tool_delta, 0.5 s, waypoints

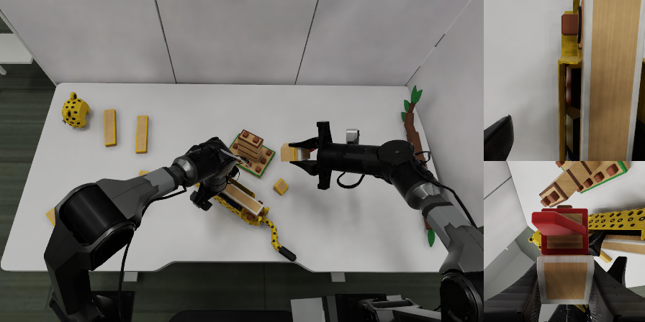R 134 640 328, -71 59 39, 7 61 -79, 31. L -62 783 289, -10 99 5, 58 2 81, 84. Camera 856, 1 90 43, 100 -2 0

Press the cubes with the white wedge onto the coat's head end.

R500500500500500500469 L505502472499494500501
